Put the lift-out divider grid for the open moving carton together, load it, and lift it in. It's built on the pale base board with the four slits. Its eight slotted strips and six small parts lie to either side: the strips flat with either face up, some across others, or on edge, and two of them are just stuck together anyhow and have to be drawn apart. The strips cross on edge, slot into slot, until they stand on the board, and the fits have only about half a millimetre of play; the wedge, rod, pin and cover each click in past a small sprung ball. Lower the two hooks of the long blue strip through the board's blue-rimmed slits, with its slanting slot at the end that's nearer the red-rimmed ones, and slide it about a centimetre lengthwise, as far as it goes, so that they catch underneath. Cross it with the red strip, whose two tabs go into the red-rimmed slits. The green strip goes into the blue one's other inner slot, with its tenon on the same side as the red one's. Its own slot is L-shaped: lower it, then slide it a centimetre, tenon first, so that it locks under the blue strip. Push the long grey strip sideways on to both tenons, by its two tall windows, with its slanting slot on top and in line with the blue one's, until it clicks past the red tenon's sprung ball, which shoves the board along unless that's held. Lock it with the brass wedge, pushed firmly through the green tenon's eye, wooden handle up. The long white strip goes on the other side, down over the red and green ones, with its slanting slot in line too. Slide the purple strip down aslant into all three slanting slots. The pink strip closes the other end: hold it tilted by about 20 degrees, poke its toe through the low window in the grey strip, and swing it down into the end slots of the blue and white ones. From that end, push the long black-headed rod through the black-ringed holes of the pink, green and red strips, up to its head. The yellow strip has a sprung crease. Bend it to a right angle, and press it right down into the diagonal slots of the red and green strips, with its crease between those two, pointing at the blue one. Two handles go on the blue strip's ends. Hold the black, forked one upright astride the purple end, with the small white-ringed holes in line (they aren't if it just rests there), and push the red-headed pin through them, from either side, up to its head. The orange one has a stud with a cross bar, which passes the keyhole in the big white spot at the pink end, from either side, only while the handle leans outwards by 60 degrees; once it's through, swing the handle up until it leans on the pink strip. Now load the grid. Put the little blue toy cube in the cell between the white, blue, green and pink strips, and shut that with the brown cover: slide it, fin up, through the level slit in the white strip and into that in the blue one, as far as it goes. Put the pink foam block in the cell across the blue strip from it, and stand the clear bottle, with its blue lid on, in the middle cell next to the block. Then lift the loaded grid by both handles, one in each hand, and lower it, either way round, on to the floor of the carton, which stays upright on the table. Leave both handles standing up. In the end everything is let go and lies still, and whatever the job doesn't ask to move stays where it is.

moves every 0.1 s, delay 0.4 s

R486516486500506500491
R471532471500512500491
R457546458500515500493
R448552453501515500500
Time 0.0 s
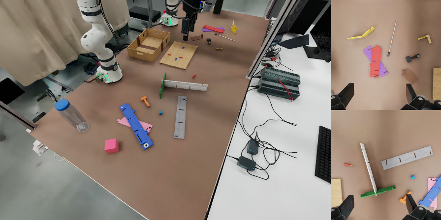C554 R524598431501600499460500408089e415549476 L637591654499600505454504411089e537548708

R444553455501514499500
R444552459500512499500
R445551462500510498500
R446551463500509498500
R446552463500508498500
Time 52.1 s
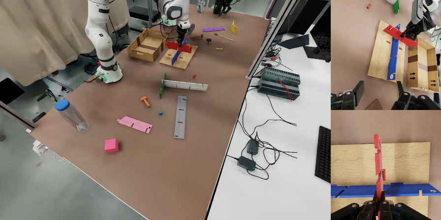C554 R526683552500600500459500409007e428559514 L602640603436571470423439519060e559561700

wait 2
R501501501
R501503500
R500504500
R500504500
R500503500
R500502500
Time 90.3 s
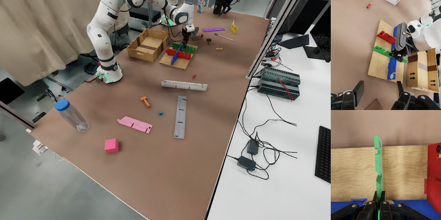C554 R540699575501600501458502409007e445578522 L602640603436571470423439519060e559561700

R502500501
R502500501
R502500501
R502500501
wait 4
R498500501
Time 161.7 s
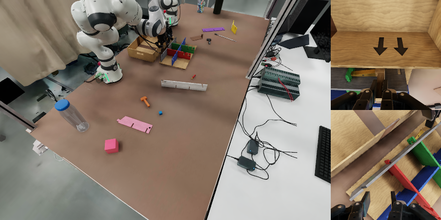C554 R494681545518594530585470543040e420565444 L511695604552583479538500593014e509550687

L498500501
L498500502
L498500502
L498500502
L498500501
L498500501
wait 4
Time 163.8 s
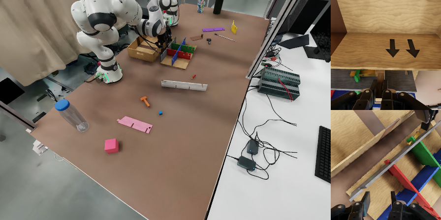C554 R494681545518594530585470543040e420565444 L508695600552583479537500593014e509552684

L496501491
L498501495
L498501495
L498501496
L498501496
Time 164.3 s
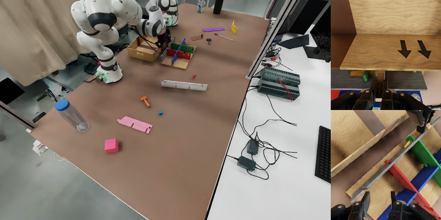C554 R494681545518594530585470543040e420565444 L506695597553583480537499593014e509553681

L498500496
L499500496
L499500497
hold
hold
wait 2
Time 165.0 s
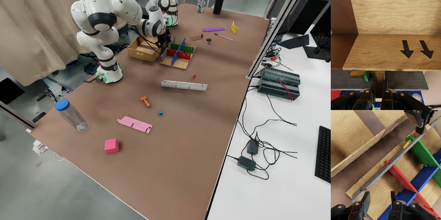C554 R494681545518594530585470543040e420565444 L505695596553583480537499593014e509553681

R517499503500506502492 L500500500500500500514
R534499505500512505492 L500500500500500500510
R545498501500520507494 L491486503500500500510
R549496496500525509500 L482472508
R547495486500528510500 L485473510
R545495477500530510500 L492476510
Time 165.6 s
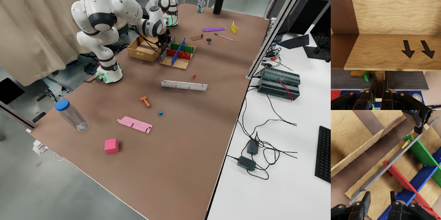C554 R495681545518594530587471541035e421565445 L505695595553583480537499593017e509553681

R542494467499530510500 L501483509
R540494460499531510500 L507491510
R538494453499531510500 L509495511
R536494448499531509500 L509496511
R533493443498531509500 L508496510
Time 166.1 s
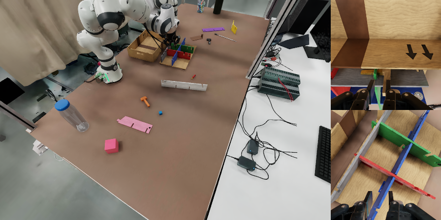C554 R512680542515595526598482511032e428567449 L499690594551584479538500593024e507552683

R530493439498531509500 L506495507
R526492434497531509500 L504496504
R523492430496532509500 L502497502
R519492427496532508500
R516491426496532508500
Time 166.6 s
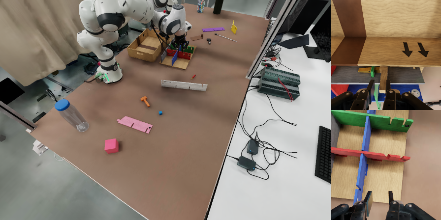C554 R527678525512597522596494473032e429567449 L500689596552583480537499593024e507551685

R511492426495532508500 L499502499
R508492427495532508500 L499502499
R504494430495532507500 L499502499
R502494433495532507500 L499502499
R497496437495533507500 L499502499
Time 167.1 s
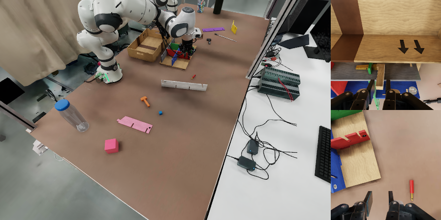C554 R537676502509598517579504438032e428568447 L501687597553582480537499593024e507550687

R494497440495533507500 L499502498
R490499445494533507500 L499502499
R487500449494532507500 L499502499
R483502456494532507500 L499502498
R480504462494533507500 L499502498
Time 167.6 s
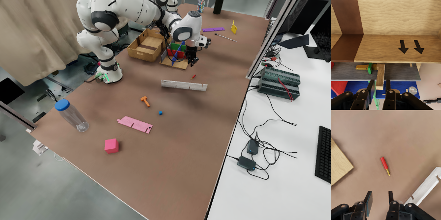C554 R541676478507599512548507413032e427567447 L501687597553582480537499593024e507550687

R476507469494533506500 L499502498
R472509475493533506500 L499502498
R465520483494525505500 L499501498
R459531490495516503500 L499500498
R466526493496509502500 L499500498
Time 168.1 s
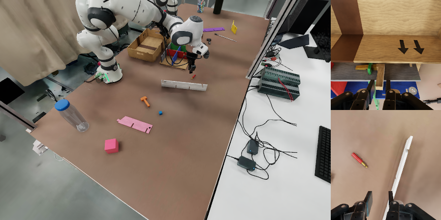C554 R538678461504600506506506400032e425565449 L501688598553582480537499593024e507550687

R474517494496506501500
R483506493496504501500
R489500492496503500500
R490499491496502500500
R491500492497502500500
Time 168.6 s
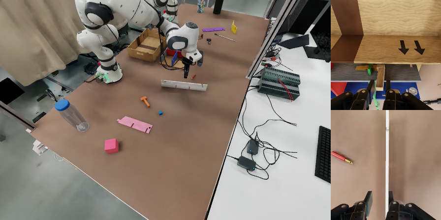C554 R530685459500600503486503401032e424563451 L501688597553583480537499593024e507551686

R491501493497501500500
R493501495
R496501496
R499500498
hold
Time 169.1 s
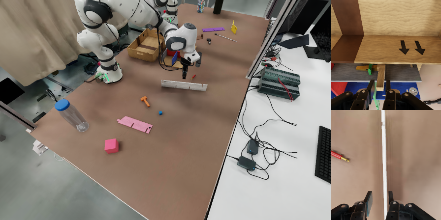C554 R528686458500600501483501401032e423562452 L501688597553583480537499593024e507551686

hold
hold
hold
hold
hold
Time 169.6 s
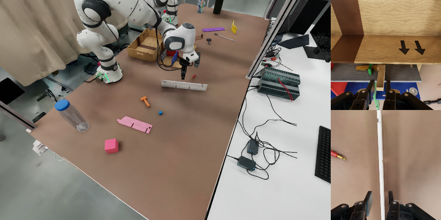C554 R526686457500600499483499401032e423561453 L501688597553583480537499593024e507551686

R501501501
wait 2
R502518501
R503535501
R503544502
R503548504
R503540504
R504531503
R505521501
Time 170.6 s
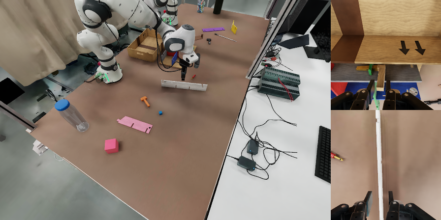C554 R527691456501600499483499401032e424563451 L501688597553583480537499593024e507551686

R506514500
R506509499
R506506498
R505504498
R505504498
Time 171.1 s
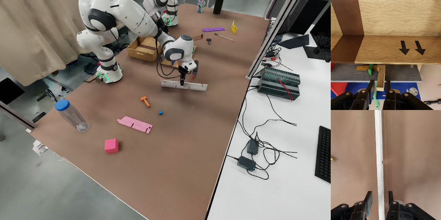C554 R526702458500600501483501401032e428568447 L501688597553583480537499593024e507551686

R505504498
R505504498
R505503499
R503502500
R502501500
hold
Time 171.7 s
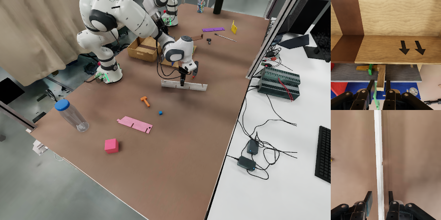C554 R526703457500600500483500401032e429569447 L501688597553583480537499593024e507551686

hold
hold
hold
hold
R498500500500500500468 L505493509504497507536
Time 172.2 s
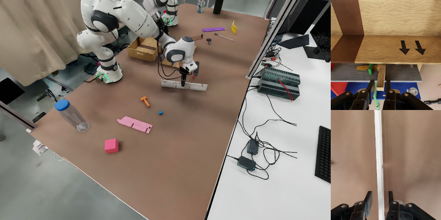C554 R528704457500600500483500401032e430569447 L501688597553583480537499593024e507551686

R498500500500500500468 L510486518507494514536
R498489500500500500470 L516479525511490520534
R499479500500500500479 L521472526512487523524
R498465500500500500488 L527464529510484524515
R496454499500500501493 L531461531509483524506
R494437499500499502493 L542454533507481523500
R492425498500499502493 L552448535506479521500
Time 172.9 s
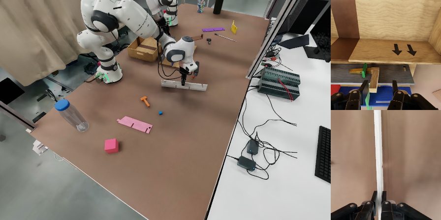C554 R528703457501600500483500401007e429568448 L504686602538592494529494595054e509548692

R491417498 L560444533505478519500
R490413498 L562442530504479518500
R488414498 L563443524503480517500
R488415499499497502493 L562444517502481517500
R488440500499497502493 L563447507501481517500
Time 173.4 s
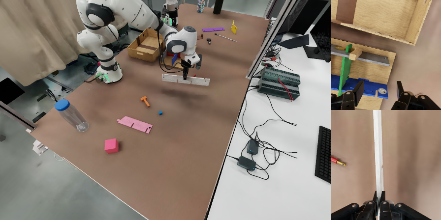C554 R530684458501600501481501402007e424562453 L522671611510599509506491599060e510544707

R489465500 L564450500500482517500
R489486502 L565455492499482518500
R489497502502498502493 L567459485499483519500
R490499502503498501493 L570466476498483521500
R491499502503498501493 L573472469496484523500
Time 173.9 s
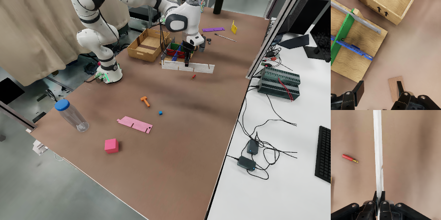C554 R530658457501600499482499402007e416553462 L549654618493599509484490598060e513543715

R492498502 L568481465492487527500
R494498501 L562488462489489529500
R496498501 L548494464485494530500
R498498501 L537497466482497529500
L532501465482500525500
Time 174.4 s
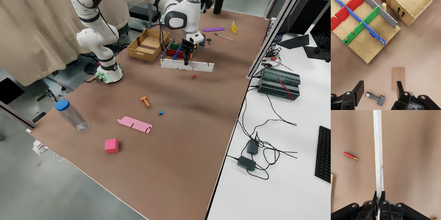C554 R528657457500600501483501401007e414552464 L580639615468595496462491592060e525546706

L533504464483501521500
L522501470488502514500
L512498477493502509500
L501493484497503505500
L495488487498503504500
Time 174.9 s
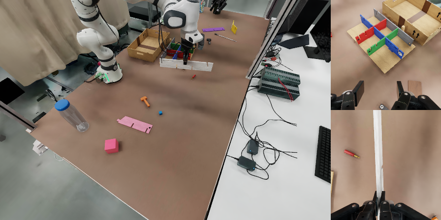C554 R527656457500600500484500401007e413551466 L596640608444579475456497590060e542553694

L494486490498502503500
L493488491498502503500
L495493493
L496498495
L498501497
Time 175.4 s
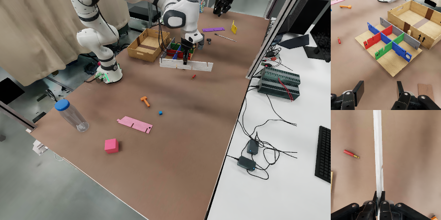C554 R527656457500600500484500401007e413551466 L602642603438572470457500590060e551560689

L500502499
hold
hold
L501499502
L500499502
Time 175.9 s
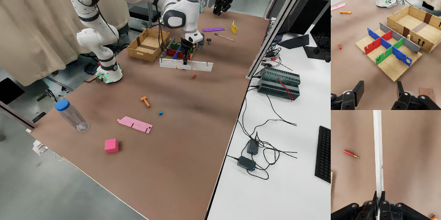C554 R527656457500600500484500401007e413551466 L600640601435570470459501591060e551560688

hold
hold
hold
hold
hold
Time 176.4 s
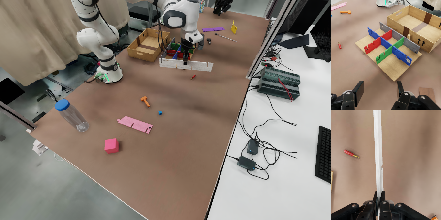C554 R527656457500600500484500401007e413551466 L601640601436570470459500591060e552561688

hold
R502499501e501500500
R503500503500503500493e502501500
R506501507501505500493e505502500
R508502513502509500493e508503501
R511503519503513501493e511504501
R514503524503516501493e514505502
R516504528504519502493e516506503
R517505532504522502493e519507504
R518507536504524503493e521508505
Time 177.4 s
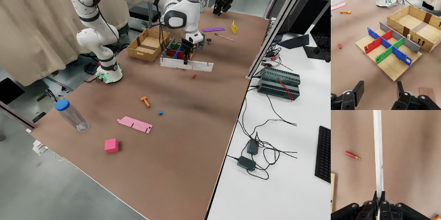C554 R528657459500600501479501402007e415551466 L601640601436571470459501591060e552561688

R519508539504526504493e523509507
R519509542504528505493e526510510
R519510544503530506493e527511513
R519511547503531507493e528512516
R518512549502532507493e528512519
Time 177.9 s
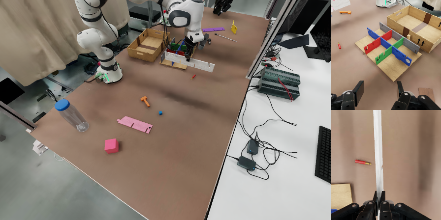C554 R535659472500600506454505411007e421554468 L600640602435570470459500591060e551560688

R517512551501532508493e528513523
R516512552500533508493e527513526
R516511553498533508493e526514529
R515510554497533507493e524514532
R514508555497533507493e522514535
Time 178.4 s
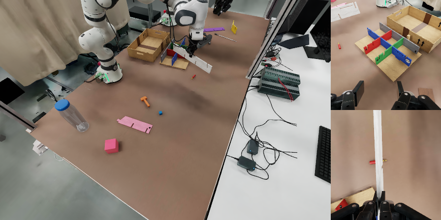C554 R542663490497599510424504435007e430557475 L600640602435570470459500591060e551560688

R512507556496532506493e519513537
R511505555495532505493e516513539
R510503554495531504493e513513540
R509501554495530503493e510512540
R507498552495528502493e507512539
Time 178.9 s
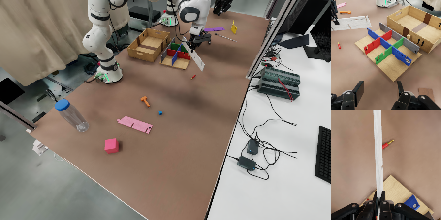C554 R547667512494599510405497469007e437561487 L600640602435570470459500591060e551560688

R506497550495527501493e505511538
R505495548495525500493e503511536
R504494545495523500493e501510534
R502494541496521500493e500510531
R502493537497519499493e499509528
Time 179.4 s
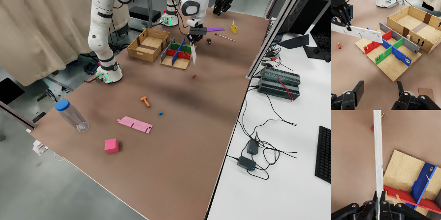C554 R549667534495600506400495503007e440564502 L600640602435570470459500591060e551560688

R502494531497517499493e498508524
R501495524498515499493e499507520
R501496518498512500493e500506515
R501499510499509501493e501505510
R501500503499507501493e502505506
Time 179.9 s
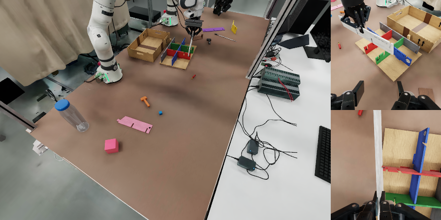C554 R549664550499600502403499525007e438566512 L601640601436571470458500591060e551560688

R501502498500505501493
R501502497500504502493
R500502497500504502493
R500502498500504502493
R500502498500503501493
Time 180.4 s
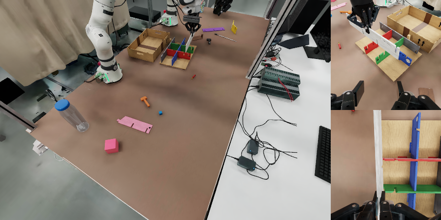C554 R549662557501600500406501534007e437567517 L601640601436571470458500591060e551560688

hold
hold
hold
hold
hold
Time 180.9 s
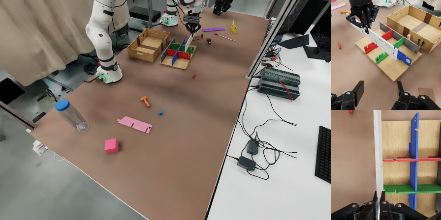C554 R549663556500600500407500536007e438567518 L601640601436571470458500591060e551560688

R500514500
R499529500
R499541499499499499493
R500547499
R500541500
R499533501
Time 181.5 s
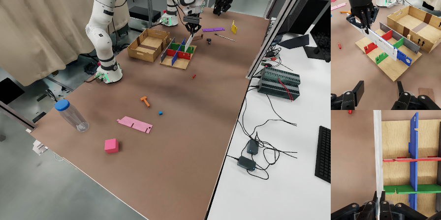C554 R549664556499600500407499537007e438569518 L601640601436571470458500591060e551560688

R499523501
R499517501501498498493
R499512502501498498493
R498510502502498498493
R498507502502498498493
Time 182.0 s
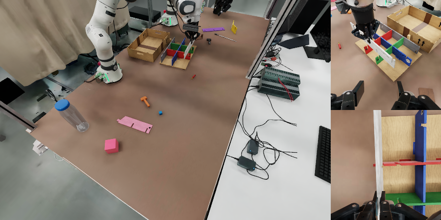C554 R549679556499600498407500537007e441573520 L601640601436571470458500591060e551560688

R498505502502498498493
R498503502502498498493
R498503502
R497503502
R497502501
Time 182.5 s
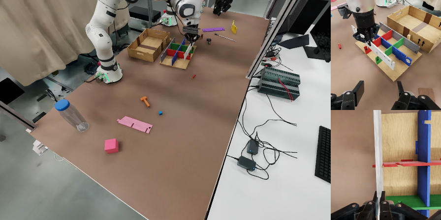C554 R550682556500600498407500538007e442574521 L601640601436571470458500591060e551560688

R497501501
R496499500
R497497499
R497497499
R498497499
